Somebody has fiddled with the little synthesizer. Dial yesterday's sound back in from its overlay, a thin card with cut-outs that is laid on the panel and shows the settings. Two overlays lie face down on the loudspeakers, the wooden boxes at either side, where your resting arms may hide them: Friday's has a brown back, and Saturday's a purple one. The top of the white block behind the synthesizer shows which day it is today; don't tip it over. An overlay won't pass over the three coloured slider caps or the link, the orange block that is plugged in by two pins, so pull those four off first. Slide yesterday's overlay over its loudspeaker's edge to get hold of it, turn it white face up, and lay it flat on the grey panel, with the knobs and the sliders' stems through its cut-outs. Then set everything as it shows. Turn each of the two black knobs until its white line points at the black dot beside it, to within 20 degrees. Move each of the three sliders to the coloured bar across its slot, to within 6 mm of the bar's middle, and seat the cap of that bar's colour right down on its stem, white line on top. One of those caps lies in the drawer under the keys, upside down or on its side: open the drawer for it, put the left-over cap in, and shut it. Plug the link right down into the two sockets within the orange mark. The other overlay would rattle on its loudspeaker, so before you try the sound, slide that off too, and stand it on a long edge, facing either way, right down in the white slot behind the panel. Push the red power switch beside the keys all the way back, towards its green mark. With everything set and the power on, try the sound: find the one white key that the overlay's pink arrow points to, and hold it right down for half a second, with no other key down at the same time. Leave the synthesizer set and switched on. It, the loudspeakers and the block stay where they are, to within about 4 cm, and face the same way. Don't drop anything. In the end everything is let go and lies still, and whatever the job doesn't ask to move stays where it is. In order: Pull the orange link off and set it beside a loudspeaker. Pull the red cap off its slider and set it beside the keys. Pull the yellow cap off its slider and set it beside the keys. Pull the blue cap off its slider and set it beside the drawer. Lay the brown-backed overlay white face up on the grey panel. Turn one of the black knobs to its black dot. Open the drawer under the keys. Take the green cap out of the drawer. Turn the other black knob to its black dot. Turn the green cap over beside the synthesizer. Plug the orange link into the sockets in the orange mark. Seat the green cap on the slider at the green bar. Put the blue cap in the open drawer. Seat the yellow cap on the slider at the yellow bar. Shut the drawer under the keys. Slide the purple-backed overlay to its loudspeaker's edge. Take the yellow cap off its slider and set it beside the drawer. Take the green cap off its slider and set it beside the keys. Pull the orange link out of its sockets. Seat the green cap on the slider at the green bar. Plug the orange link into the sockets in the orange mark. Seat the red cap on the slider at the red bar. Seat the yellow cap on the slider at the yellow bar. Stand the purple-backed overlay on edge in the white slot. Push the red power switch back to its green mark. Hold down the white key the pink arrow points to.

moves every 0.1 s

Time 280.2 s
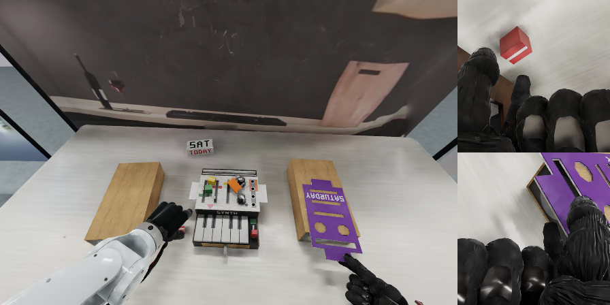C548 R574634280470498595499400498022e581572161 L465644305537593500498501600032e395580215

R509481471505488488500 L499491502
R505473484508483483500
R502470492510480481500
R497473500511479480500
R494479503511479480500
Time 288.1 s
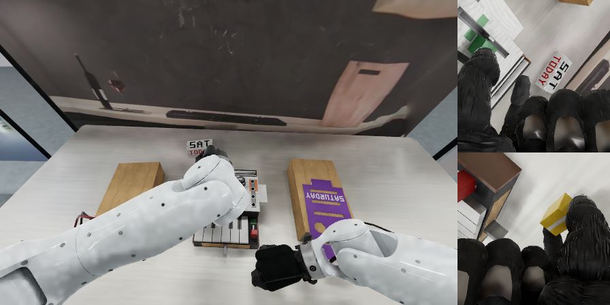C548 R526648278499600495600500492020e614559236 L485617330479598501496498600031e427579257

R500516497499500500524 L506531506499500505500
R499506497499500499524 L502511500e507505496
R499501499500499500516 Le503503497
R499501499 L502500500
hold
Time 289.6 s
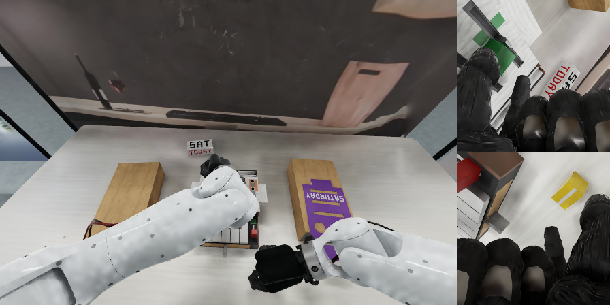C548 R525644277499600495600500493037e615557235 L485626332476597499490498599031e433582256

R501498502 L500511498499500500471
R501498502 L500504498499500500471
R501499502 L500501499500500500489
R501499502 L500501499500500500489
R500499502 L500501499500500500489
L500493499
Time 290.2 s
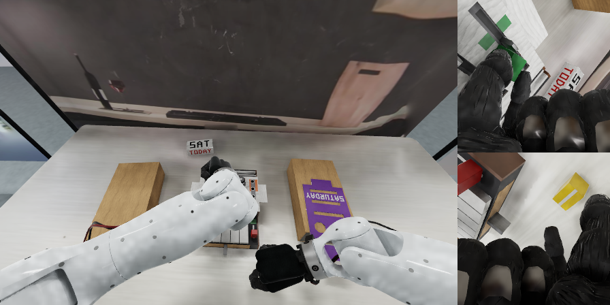C548 R525644277499600495600500493037e615557235 L485629332476597499490499599015e433582255

L500484499
L500478500
L499476502
L499485502
L499494502e502502499
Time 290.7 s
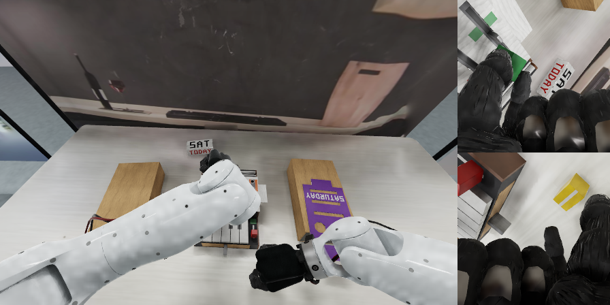C548 R525644277499600495600500493037e615557235 L485621331476597499490498599015e432581257

Le503503498
hold
hold
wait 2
R497481510497506503505 L492504483501500487490
R494462520494512507505 L483509465502500475490
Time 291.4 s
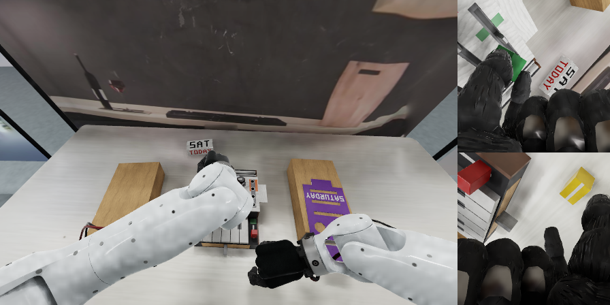C548 R524639279496599490599503486039e615556235 L485621327489599501490498600015e426582251

R493453528495513508506 L473514456502499471490
R494454528495513507505 L472515454502500471490
R491460534495513508505 L472515454502500471490
R489466539495514509500 L471515454501499472490
R487480546495514509500 L470516454501499472490
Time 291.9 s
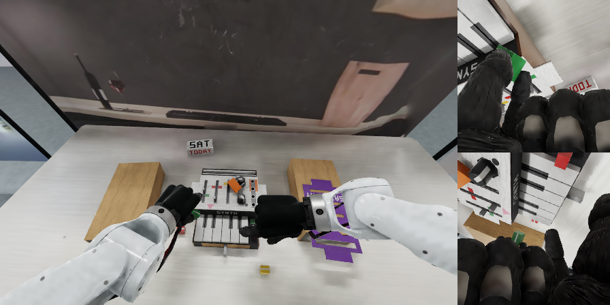C548 R519619296477596482591515461046e615554238 L474626306545589506491498600015e398581218

R485490550495514508500 L470517453501499472490
R484497551494514508500 L471524454501499473490
R483499551494513508500 L473530456501500473490
R484501552494513508500 L478543467500500477490
R484501552495514508500 L482552477499499482490
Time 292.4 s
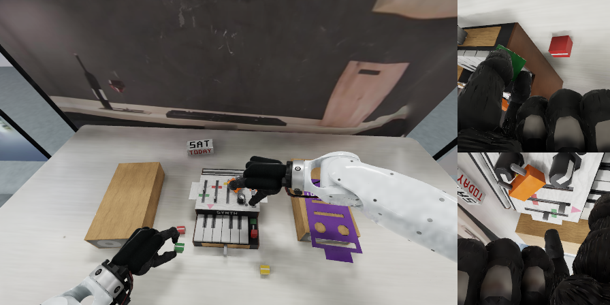C548 R511617322458589480575521438046e604562248 L465638288582556509491497600015e388570195

R485509547495513507500e470521518 L490543489499499489490
R486517541495510506500e467521517 L495534494498499495490
R492514521496506504500 L499515501500499498524
R497506505 L500505501500500500524
L501500501500500500515
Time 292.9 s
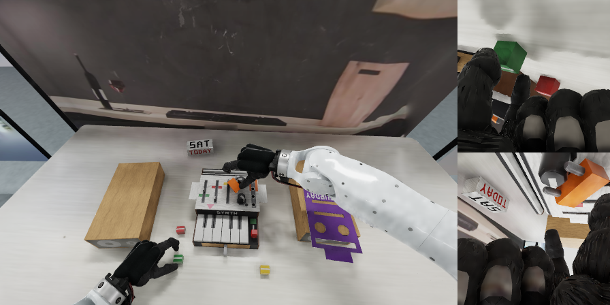C548 R507621335450584481566522428046e595568254 L463649286586550510489499599030e393575194

hold
hold
hold
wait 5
R499508500502501499500 L501499499499500513500
R498516500503503498500 L502498499498500526500
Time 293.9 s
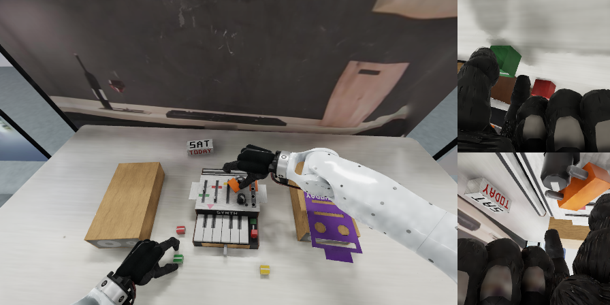C548 R507623335450585483565524427046e594569254 L462650286578562509489499599031e393575195

R498518498 L507493498498500528500
R498515497 L508495498497500527500
R500512499 L508496500497500527500
R500513498 L508498501498500527500
R501512497500500498460 L509497501499500515500
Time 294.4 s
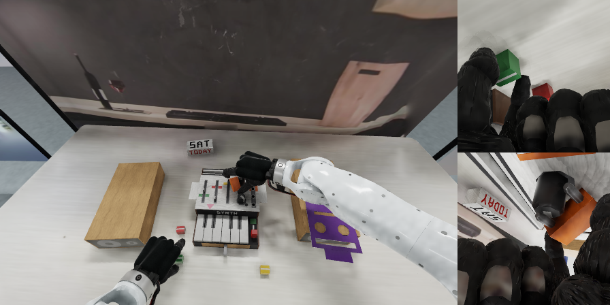C548 R507629335451586485564524427046e592571253 L464650285538592505488499599031e393577200

R500505498500500499460 L508496501
R500502499500500500460 L501499501
R500502498500500500460
R500502498500500499460
R500493498
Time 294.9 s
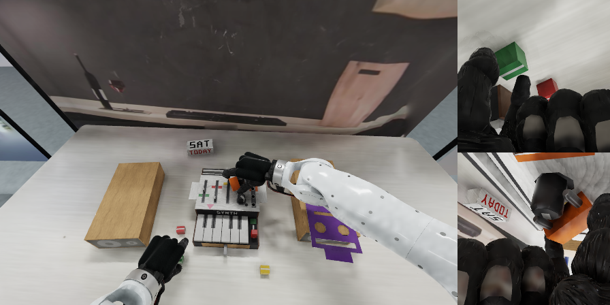C548 R506629335451586485564524427044e593571253 L465649285537593505488499599032e394578201

R501484497
R501473500
R499465502
R500475504
R501489503
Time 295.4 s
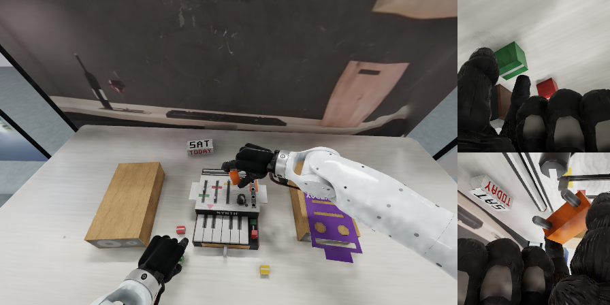C548 R506620334451586485564523427044e596568253 L465649285537593505488499599032e394578201

R501497501
R500498501
R500498501
R501498501
R501498501
R500498502
R500498501
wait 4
L502506503500506500500
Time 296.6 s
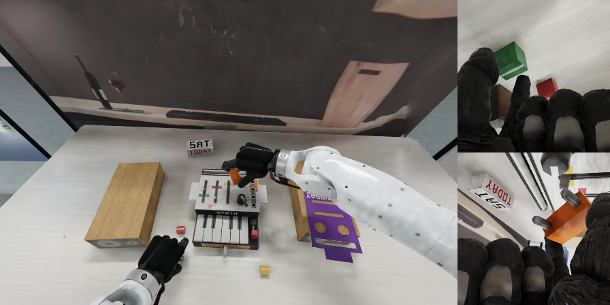C548 R506619334451586485564523427044e596568253 L465649285537593505488499599032e394578201

L503512506500511500500
L499508505500506500466
L498502502500501500466
L499500501500500500490
L499500500500500500490
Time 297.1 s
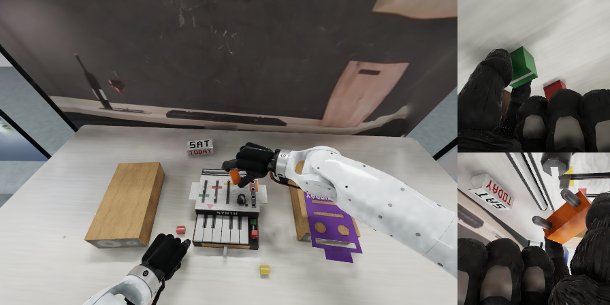C548 R506619334451586485564523427044e596568252 L466652287538593502497499600015e394578203

L499500500500500500490
L499491500
L500482500
L500486501
L500495500
hold
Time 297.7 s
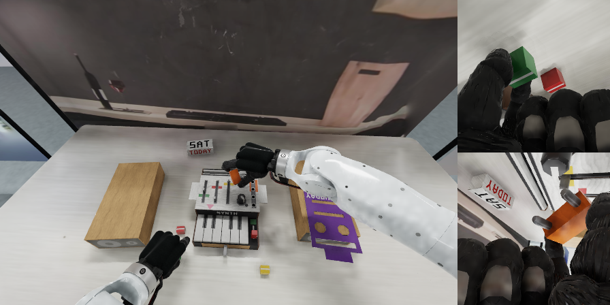C548 R506619334451586485564523427044e598568251 L466648287538593502498499600015e392576204

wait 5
R508488488496509500490 L501477506
R515476475492519500490 L503454511
R523483458494517500490 L509444525502502499490
R526495449495512500490 L513449533501503499490
R530503445494511500490 L516465546
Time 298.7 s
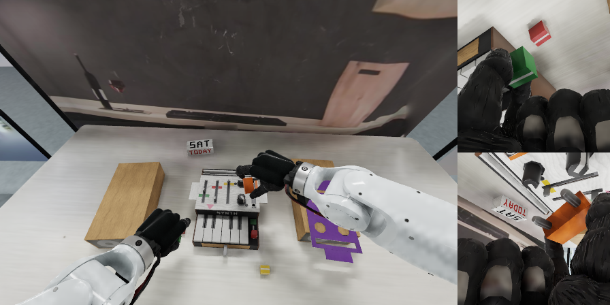C548 R515612322448585490543517411044e610564238 L468631293537593498499502600015e390574209

R530503446495510500490 L521479556502502499490
R530503446495510500490 L522489559500503499490
R530503447495510500490 L522492559500503499490
R530503446495510499490 L522492559500502499490
R530504446494510499490 L522494558500502499490
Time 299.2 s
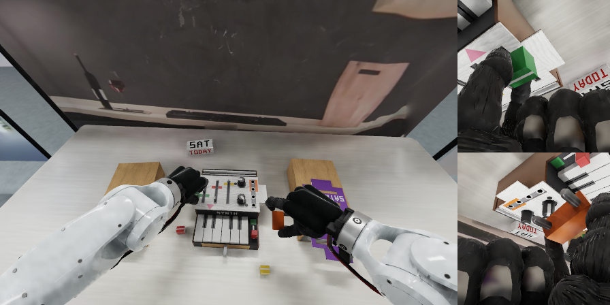C548 R531611297446584496524510404044e623546219 L478625320538592496503503600015e404584230

R528512447494510499490 L514494536
R528520449494510499490 L505496513
R521537458494509500490 L502500501
R515551470495507500490 L502500500
R509559478496506500490 L502500500
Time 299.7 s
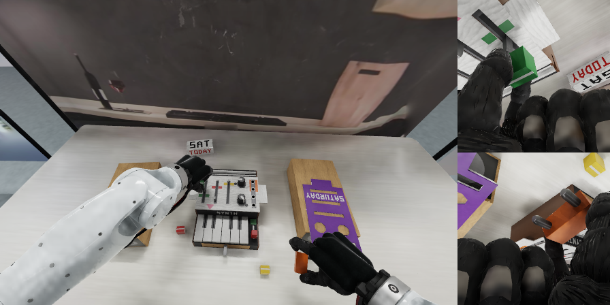C548 R544623278446584499507504400043e625535213 L481624329539592496504502600015e409584236

R507560482496505500490 L502499500
R504553485497504500490
R504546489498503500490
R501533493
R500525495
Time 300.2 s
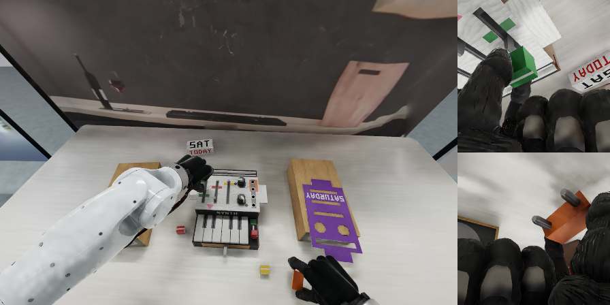C548 R547647273446584500500500400043e622551213 L481624329539592496505502600015e409584236

R498512497500499500516e496510494
R498503497499499500516e499504494
R499500498499500501512
R499500498
R500501498
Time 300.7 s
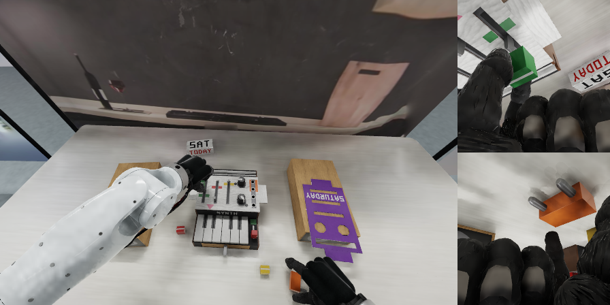C548 R546650272445584499501500400052e621553211 L481624329539592496505502600015e409584237

R500501498
R500501498
R500501498
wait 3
R500487501500501495500 L505501501501497503490
R500473502499502491500 L510501502501493505490
R497477505498503485500 L510500500501496502490
R497489508498504479500 L504500500
R492494507498505479500
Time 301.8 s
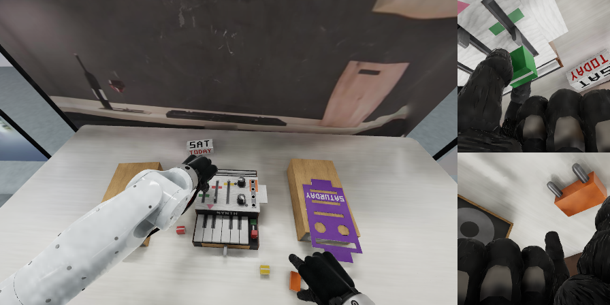C548 R548644273472596498495497400052e621554214 L484624330535593500499501600015e413586238

R491495507498505480500 L498501500
R491496507497505480500 L498501500
R492497508497505479500 L498501500
R492498506497505478505e468545515
R493499504497505476505e462548508
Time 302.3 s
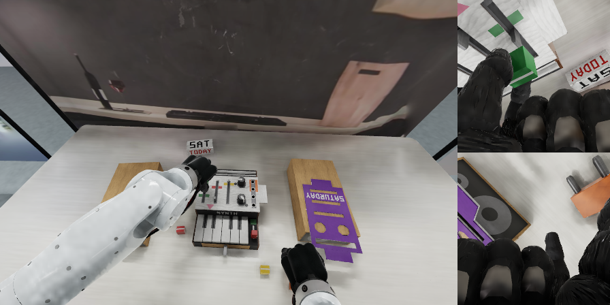C548 R548643276514599495485497401054e609571221 L484624330535594499499501600015e413585238

R493502497496506477500
R492504493496506479500
R494505492497505478500e449544470
R494505492497505478500e438545443
R497510485495506489500
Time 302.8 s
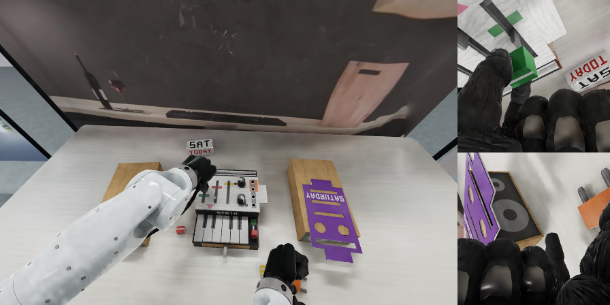C548 R546643274551585489476501403055e587592213 L484624330535594500499501600015e413585238

R497508489496503499500
hold
hold
hold
R500507500 L499505498499501499490
R501515500 L497510497498502498490
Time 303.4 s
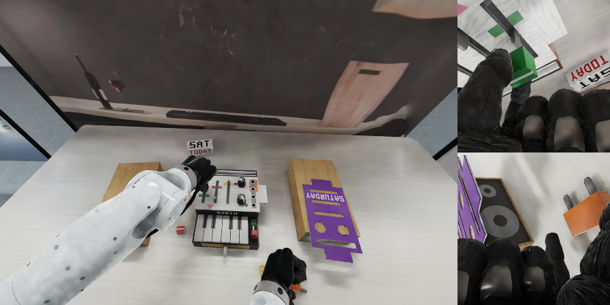C548 R546646273551585486475500403055e584593210 L484625329536593499500501600015e412586238

R502517499500501500493e488504484 L497511497
R500516499500501499493e485505479 L498507499
R500511496499502500460 L500504499
R501505498499501500460 L501504499
R502501499499500500466e491502484 L501506499
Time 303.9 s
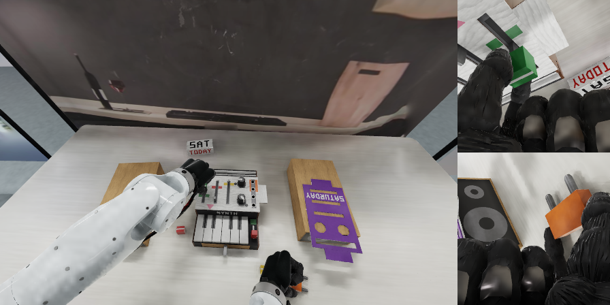C548 R546651273551585487474500403038e580595205 L483628329537593498500502600015e412586237

R501501499499500500466e488502480 L501508500
R500502496499501500466 L501507499
R500501498 L500505498
R500492499 L500503499
R500483499 L500503499
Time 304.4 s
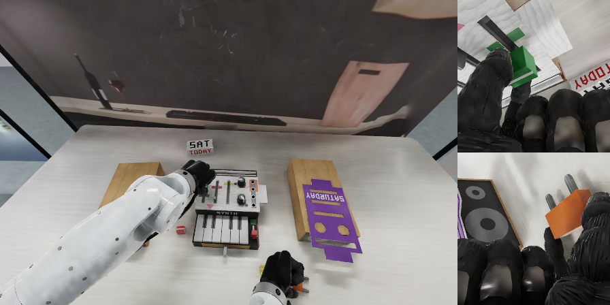C548 R546650273552584485474499403038e578595201 L483629329537593498501502600015e412586236

R500486501e493500486
R501494502e492500487
hold
R501498502
R501498502
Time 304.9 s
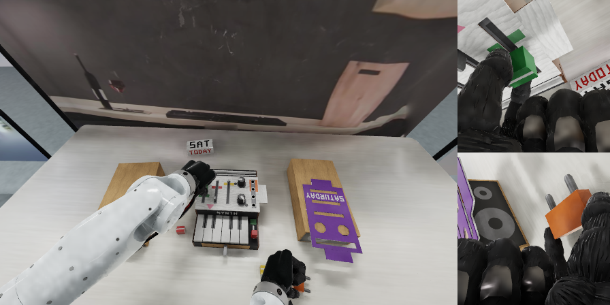C548 R546647272552584485474499403038e577595198 L483630329537593498501502600015e412586236

R501498502
hold
hold
hold
hold
L500504495
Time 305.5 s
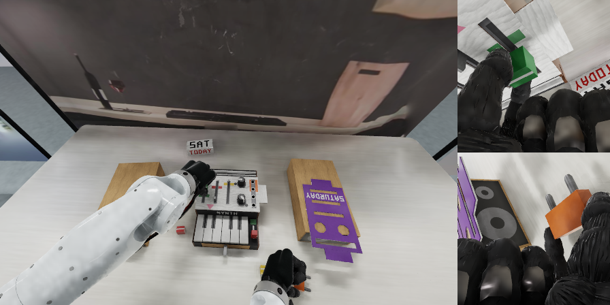C548 R547647273552584486474500403038e576595197 L483630329537593498501502600015e412586236

L499508490
L499506492
L500502497
L500502498
L500502498
L500502498
L500502499
L500502499
L500502499
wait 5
R498479505502500508490 L500501499499500500525
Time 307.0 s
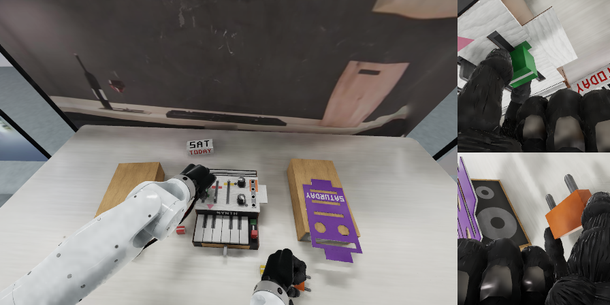C548 R547647273552584486474500403038e576595197 L483631327537593498501502600015e412586235

R496458510503499515490 L500501499499500500525
R496448516504498518490e509494488 L500501499500500500514
R496449518504498518490e502496487
R492461526505499521490 L500486501
R488471537506499524490 L500473501
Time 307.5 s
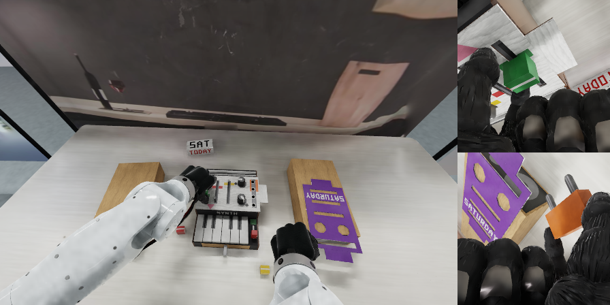C548 R541625283517598492479496402038e580593195 L482631325536593496501504600031e411586235

R488482546506499523490 L500454502
R487490551506499523490 L498441503503500499500
R487497552505499523490 L491442496504500499500
R487498553505499522490 L485446489504500499500
R487499553505499522490 L475466477504500499500
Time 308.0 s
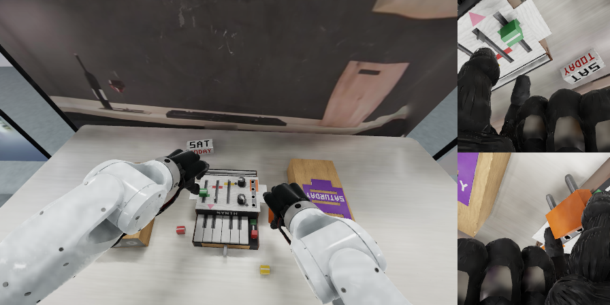C548 R532621305478597499485496401038e577596203 L479610321536593496501504600031e405582236

R487499553505499523490 L469483469505499498500
R487500552504499523490 L470512469503499499500
R486501551504499523490 L476528475
R488502545504499523490 L484542483
R491504538504499523490 L491547492
